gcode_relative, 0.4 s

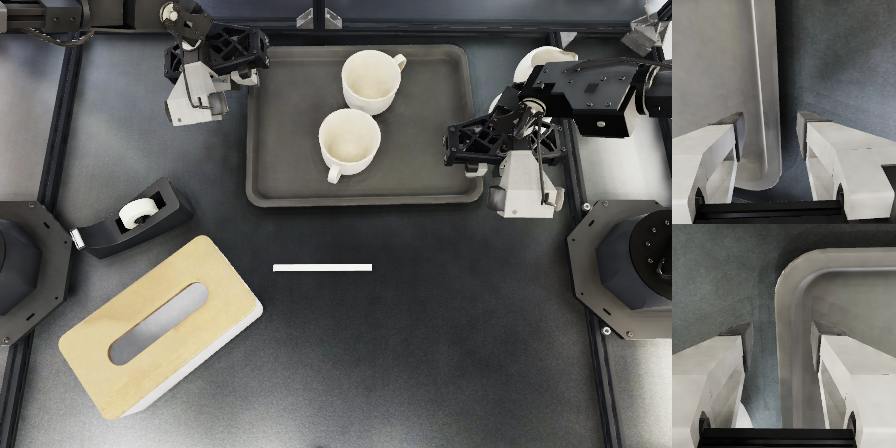R 142 -242 41, -2 -3 -100, 1 100 -3, 31. L 296 123 36, 13 -33 -94, 0 94 -33, 29. Camera -127 -1 691, 28 -3 -96, -1 -100 2

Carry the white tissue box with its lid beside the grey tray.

T1 G91 G1 X-9.2 Y33.7 Z42.1 A0.7 B4.5 C-4.9 S31.0
T2 G91 G1 X-33.6 Y16.6 Z38.1 A-0.3 B1.2 C12.2 S29.2
